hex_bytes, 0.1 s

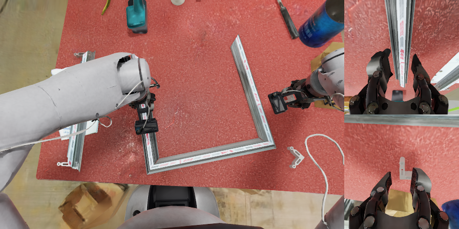R 427 693 215, 0 100 0, -25 0 97, 38. L -108 680 192, 0 100 -1, -99 0 -17, 38. Camera 753, 0 97 22, 100 0 0

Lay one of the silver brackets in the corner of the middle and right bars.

7FB7FF7FF800800800AFC7FC8067DC800800800AED
